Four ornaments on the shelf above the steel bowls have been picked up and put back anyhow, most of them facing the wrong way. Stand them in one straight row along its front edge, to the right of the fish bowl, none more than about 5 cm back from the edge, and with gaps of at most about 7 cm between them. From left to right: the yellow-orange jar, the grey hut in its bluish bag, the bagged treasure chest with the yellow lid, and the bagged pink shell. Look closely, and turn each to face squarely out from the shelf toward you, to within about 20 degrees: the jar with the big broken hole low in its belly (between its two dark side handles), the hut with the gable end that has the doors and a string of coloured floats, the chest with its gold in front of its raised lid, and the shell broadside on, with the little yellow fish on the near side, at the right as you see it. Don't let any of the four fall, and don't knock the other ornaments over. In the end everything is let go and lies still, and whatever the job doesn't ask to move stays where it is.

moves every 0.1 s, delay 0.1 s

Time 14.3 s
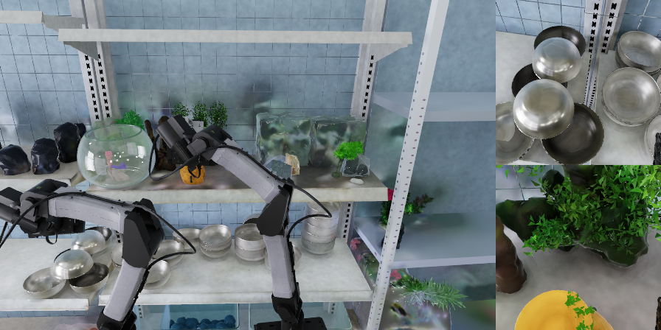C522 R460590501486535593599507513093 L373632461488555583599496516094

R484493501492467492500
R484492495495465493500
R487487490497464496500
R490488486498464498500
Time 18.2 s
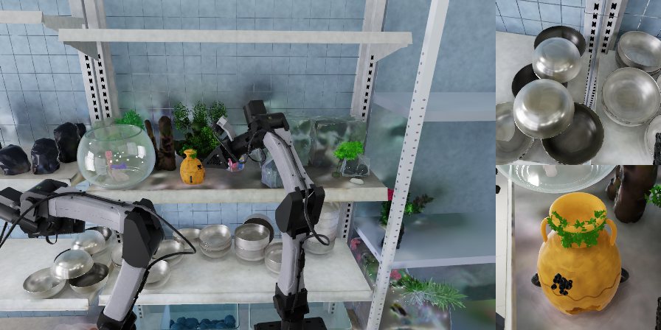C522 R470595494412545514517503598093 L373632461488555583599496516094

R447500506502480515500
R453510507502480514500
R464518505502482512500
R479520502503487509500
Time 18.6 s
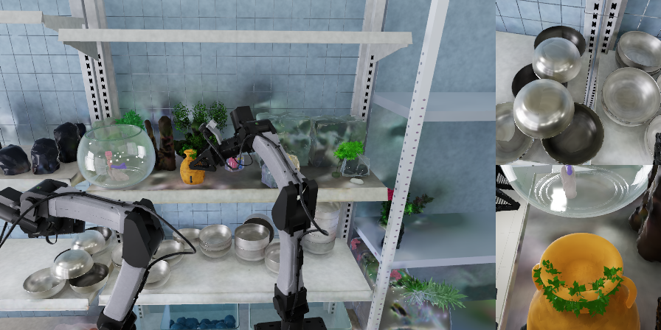C522 R458601496407537498500507600093 L373632461488555583599496516094

R486517500505490507500
R491511499507493505500
R494507498507495504500
R496500496507496504495
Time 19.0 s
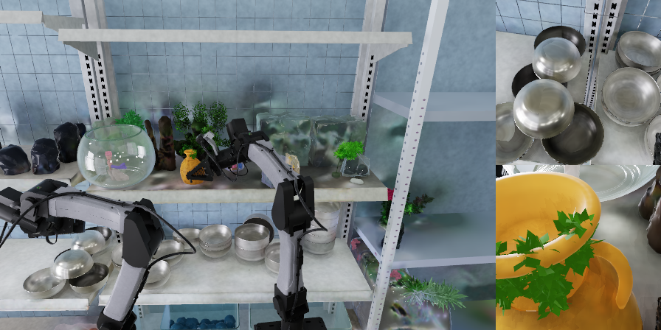C522 R455608498407535493495507600093 L373632461488555583599496516094

R497497494506496504495
R497494493505497504490
R498494493505497503490
R498494493504498503492
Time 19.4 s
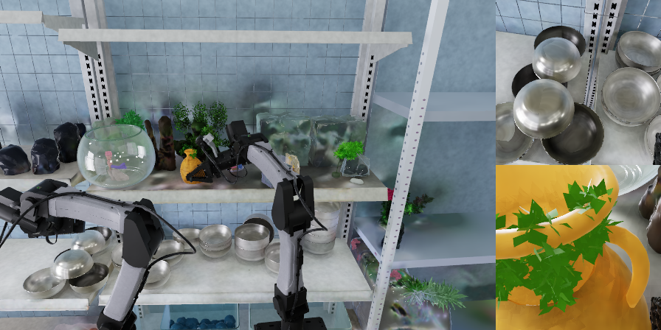C522 R455609498406534492494505600082 L373632461488555583599496516094

R498494493504498503500
R499494493503498502500
R499494494502498502500
R499496495
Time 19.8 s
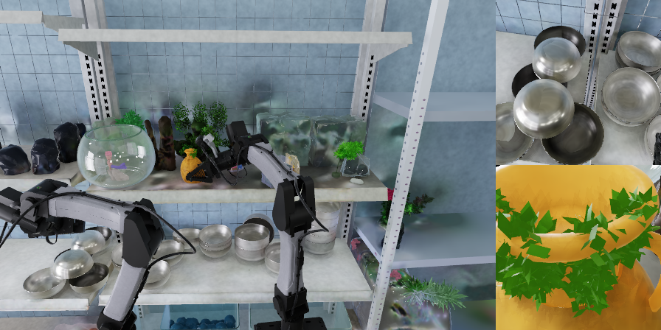C522 R455608498406533492493503600079 L373632461488555583599496516094

R499497497501499501495
R500498497500499500495
R500500498500499500490
R500500499500500500490
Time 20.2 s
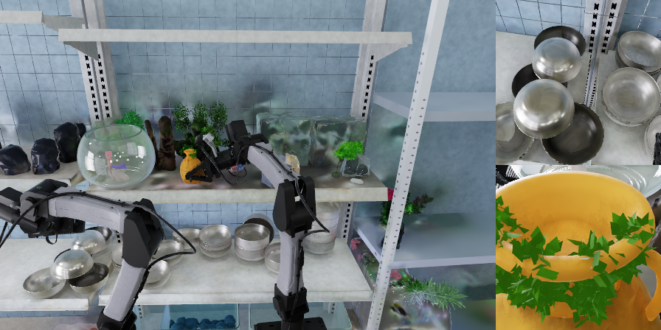C522 R454607497406532492492501600076 L373632461488555583599496516094

R501500499499500500495
R500500499499500500495
R500500499499500500495
R500500499499500500505
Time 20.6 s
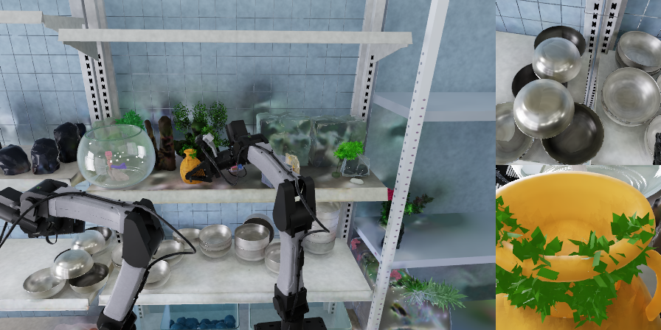C522 R454607497406532492492501600076 L373632461488555583599496516094

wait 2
R501497501500501499500
R501494504500503498500
R501487505501507496500
R501481507502512494500
R500482510502519493500
R501487512500525492500
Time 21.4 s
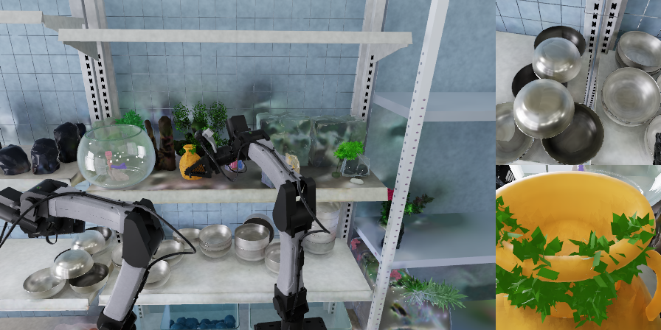C522 R454601496406534497496498600076 L373632461488555583599496516094

R503491513500532493500
R506485513502536495500
R508484513503539497500
R508484517504541499500
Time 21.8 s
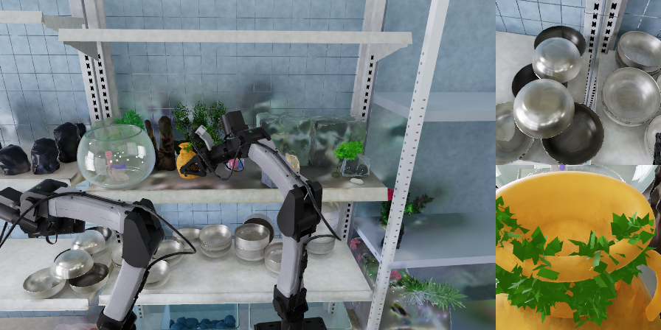C522 R454599491410541517518500598076 L373632461488555583599496516094

R508489521504542500500
R509491524504542501500
R511490525506543502500
R512487525507543504500
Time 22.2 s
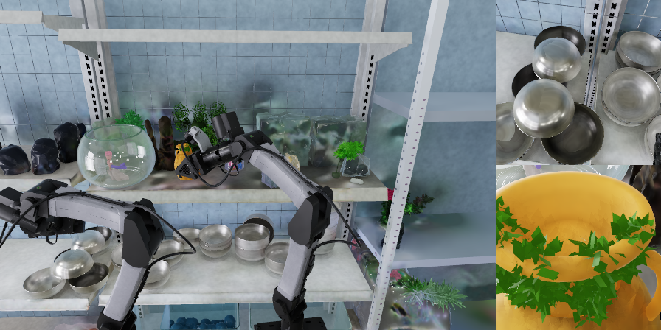C522 R453600488420546540544499590076 L373632461488555583599496516094

R514486523508543505500
R515485523509543506500
R516486521509543507500
R516488520510543507500
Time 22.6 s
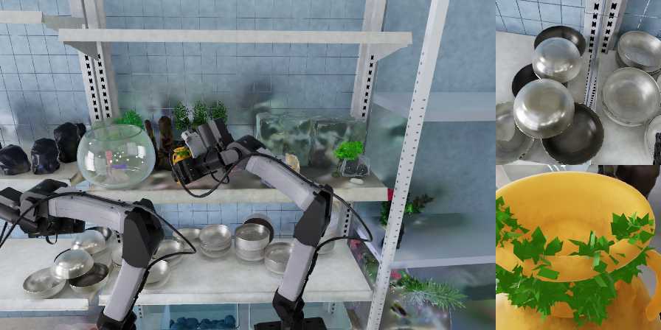C522 R453602486435546561566494575076 L373632461488555583599496516094

R507489522510543508500
R498492525510543508500
R485495529509540508500
R478492530510536509500
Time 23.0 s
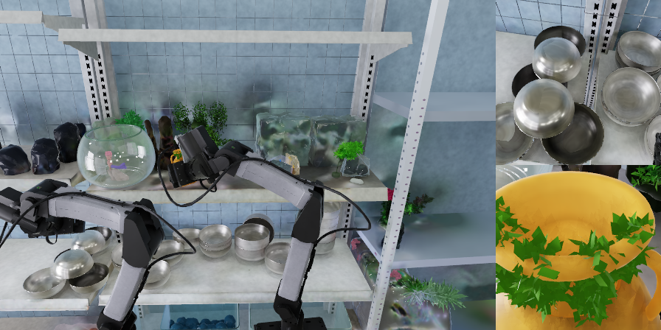C522 R449604487454542578584492553076 L373632461488555583599496516094

R482492528509530510500
R486494524509526510500
R494497518508519509500
R496498514507514508500
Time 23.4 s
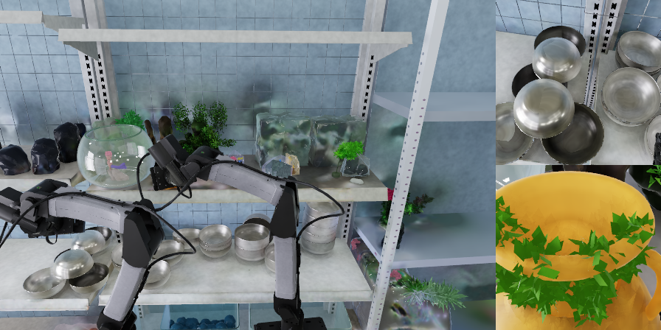C522 R442607491466538586592495538076 L373632461488555583599496516094

R500499511506511506500
R502500511505510504500
R504500510505509502500
R505500509505509501500
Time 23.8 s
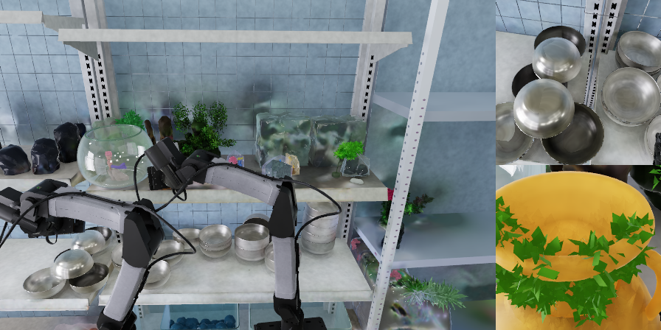C522 R440607492466536587593500536076 L373632461488555583599496516094

R506500508505509500500
R507500508504508499500
R507499508504508499500
R507500508504508499500
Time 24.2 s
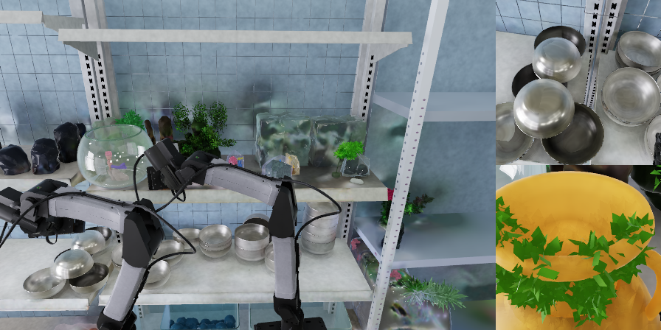C522 R440607492466535587593500536076 L373632461488555583599496516094

R507499507504508499500
R506499507504507499500
R505499506503506499500
R502500504502504499500
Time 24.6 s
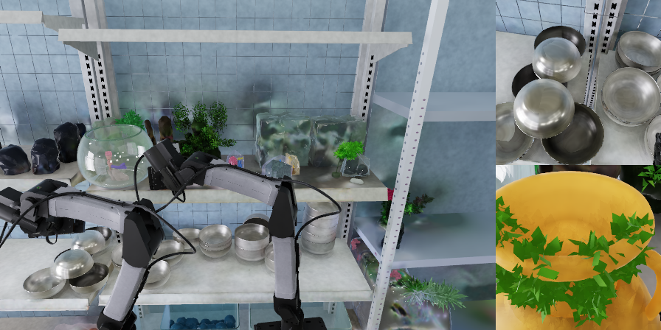C522 R441607493471533590595499531076 L373632461488555583599496516094

R500500503
R499500502
hold
hold
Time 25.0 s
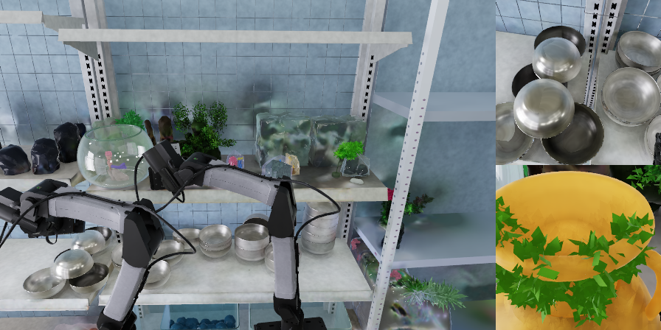C522 R442607494473532591596498529076 L373632461488555583599496516094

hold
hold
hold
hold
hold
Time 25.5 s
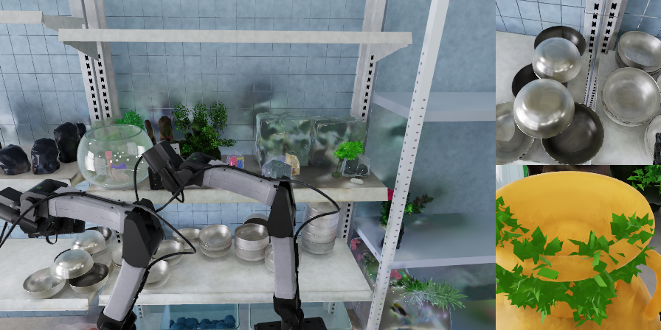C522 R442607494474532591596498528076 L373632461488555583599496516094

hold
hold
R499500499499499500519
R499500499499499500519
R500500499499499500513
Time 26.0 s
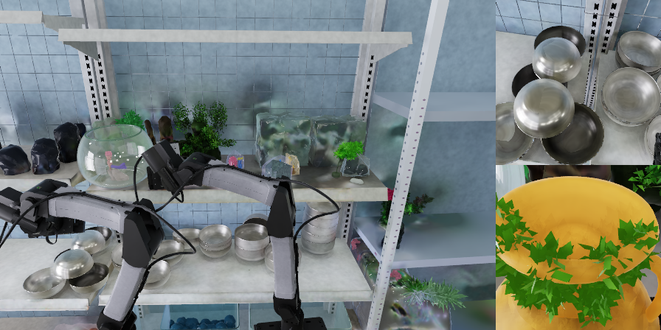C522 R441606494473531591596499528093 L373632461488555583599496516094

R500503499
R500504499
R500504499
R504501494501501499500
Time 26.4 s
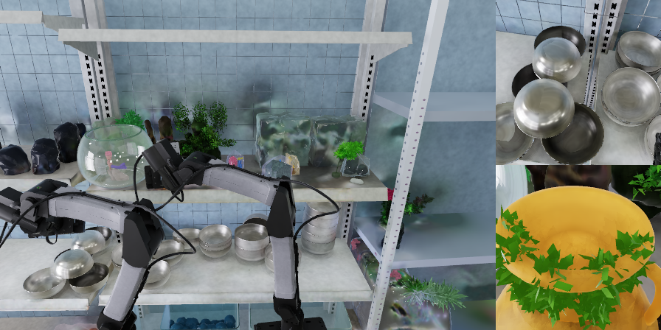C522 R441606494473532591596499529093 L373632461488555583599496516094

R508498490502503499500
R513494480502503499500
R517490472502503499500
R527484463502502500500
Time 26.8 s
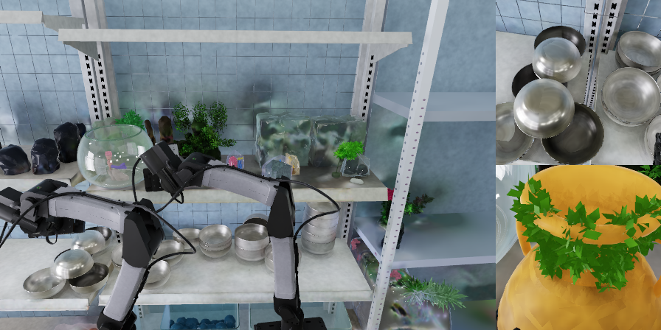C522 R441608489472533590595496531093 L373632461488555583599496516094

R537477459503502502500
R554473459502500503500
R568469462501499504500
R580469478500500504500
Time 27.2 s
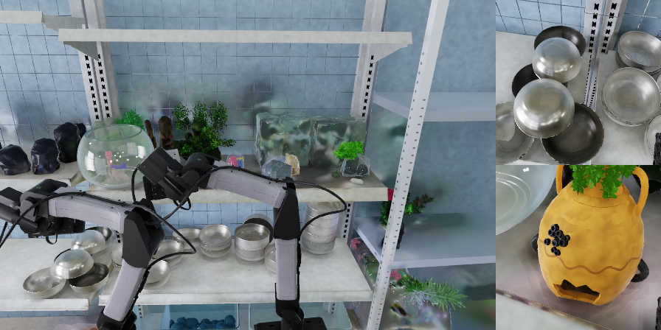C522 R448604474466535587593497537093 L373632461488555583599496516094

R585474492499501502500
R586481508499504500500
R583488516498506497500
R580495519498508495500
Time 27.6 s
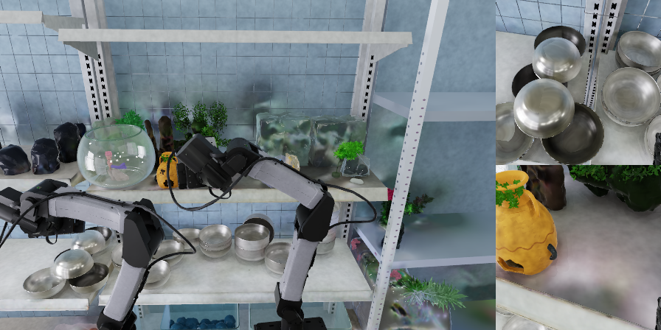C522 R473594473464534587593505537093 L373632461488555583599496516094

R578500520497509494500
R577503515497509494500
R578504511497509494500
R571509506497508493500
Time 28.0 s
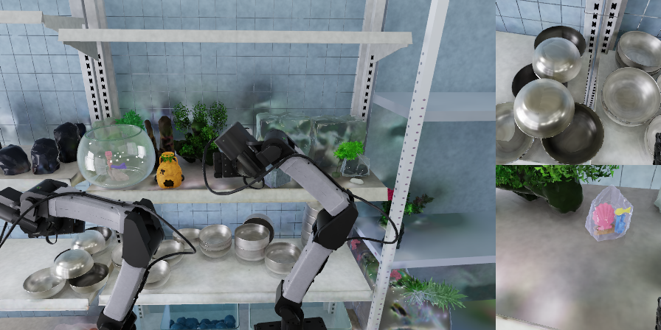C522 R498592480475537589597506524093 L373632461488555583599496516094

R562513502497508493500
R547514500498508492500
R537512500499507492500
R521509501500504493500
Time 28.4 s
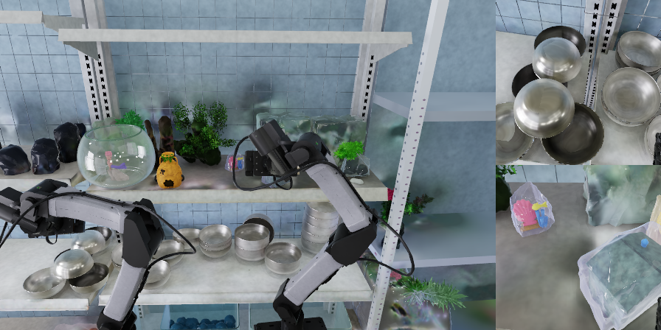C522 R517593481487539591599505512093 L373632461488555583599496516094

R511507500500502494500
R503503499500499497500
R502502499
R502502500
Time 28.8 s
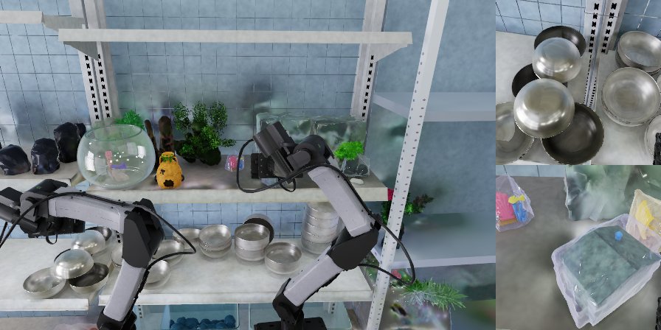C522 R519594481490540591599502510093 L373632461488555583599496516094

R502502499
R502502500
R502502500
hold
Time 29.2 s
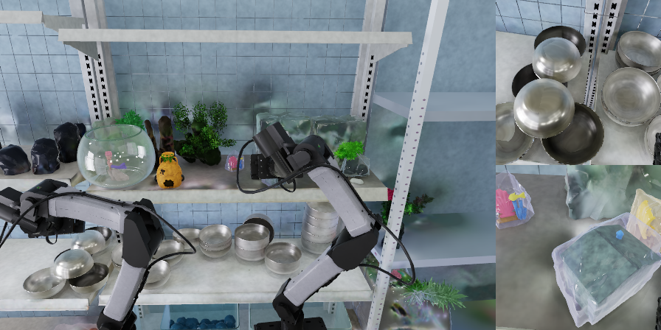C522 R520595481490540591599499511093 L373632461488555583599496516094

hold
hold
hold
R499498500
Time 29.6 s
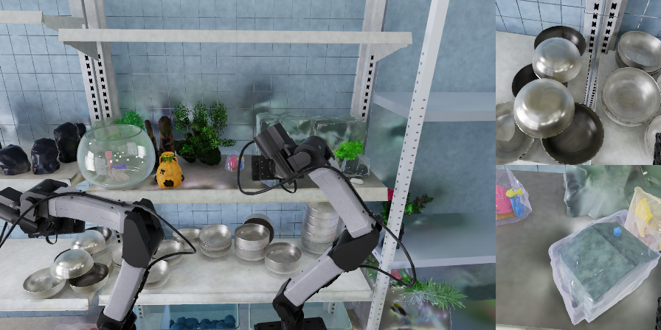C522 R520595481490540591599498511093 L373632461488555583599496516094

R499498500
R499498500
R500498501
R500498501
R499498500
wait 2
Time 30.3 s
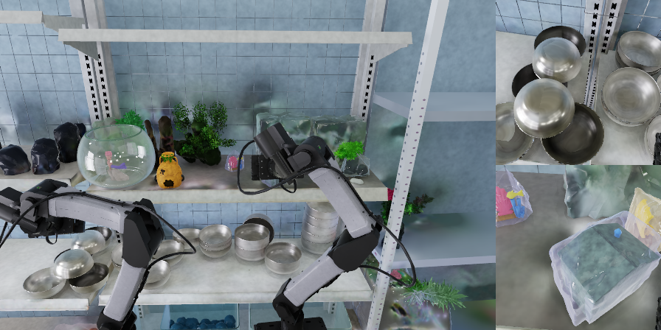C522 R520595481490540591599499511093 L373632461488555583599496516094

R506498506504508499500
R512497512507515498500
R514499518509523497500
R514501522509527497500
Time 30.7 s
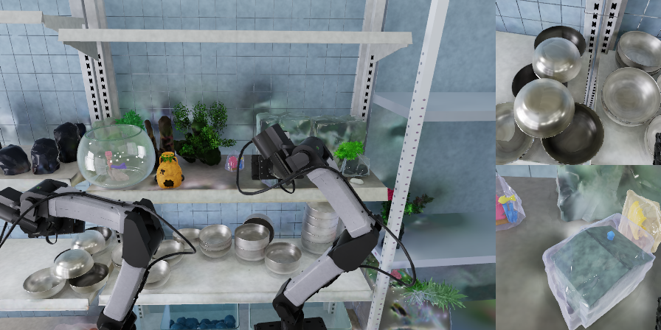C522 R521595483498537593600498503093 L373632461488555583599496516094

R514503524510530497500
R513505525511531497500
R513506523512530497500
R514505522513529497500
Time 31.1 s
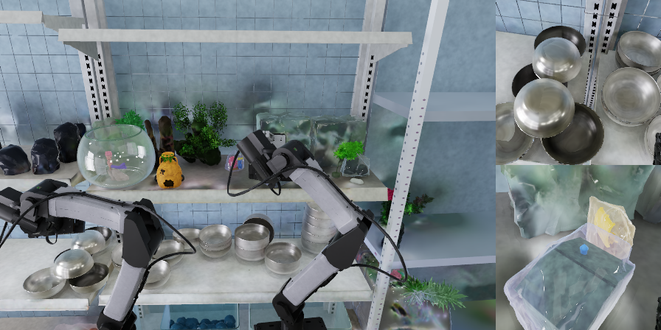C522 R524599490525530592597495475093 L373632461488555583599496516094

R514504518513527498500
R514504516512524498500
R512503512510519498500
R510504510508515498500
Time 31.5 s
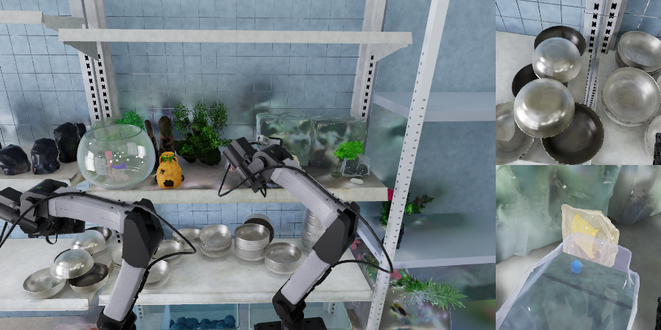C522 R526602496546523586589496454093 L373632461488555583599496516094

R509502506506511499500
R506503505504508499500
R504503504502506497495
R503503502501505496495
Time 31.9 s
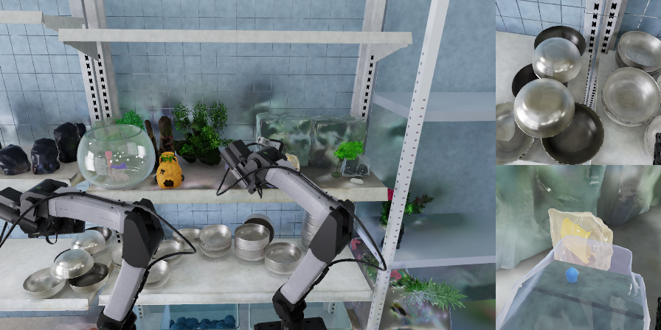C522 R527603498551520584585501448092 L373632461488555583599496516094

R504501501501504496490
R504501500500504495490
R505500499500503495490
R505500499500503495490
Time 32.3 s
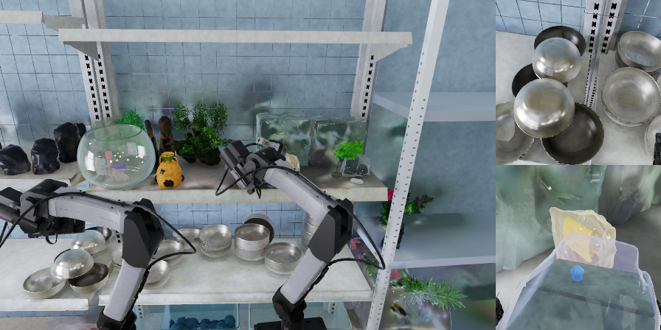C522 R526603499552520583585503447079 L373632461488555583599496516094

R505501499499503495490
R504501499499502496490
R502501499499501497490
R502501499498500497490
